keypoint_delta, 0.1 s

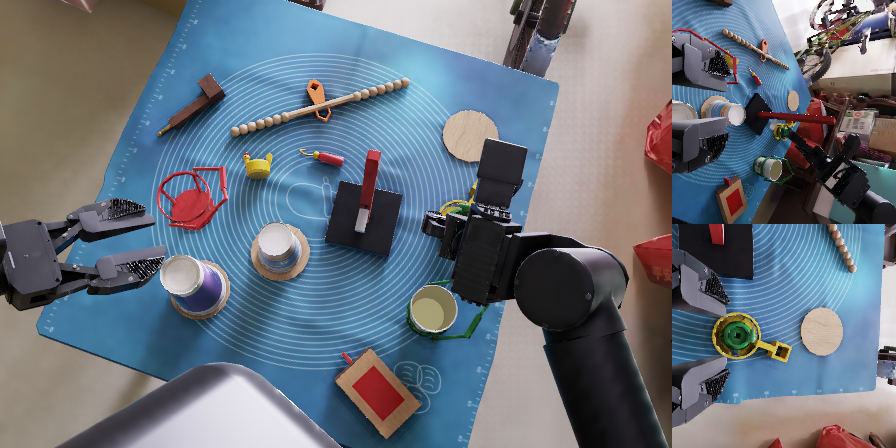R 187 864 245, 11 91 41, 97 0 -25, 46. L -223 707 187, 79 50 36, 42 0 -91, 31. Camera 941, 0 96 28, 100 0 0

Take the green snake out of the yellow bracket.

R498514509502499504508499493 L500500500498500503502500495
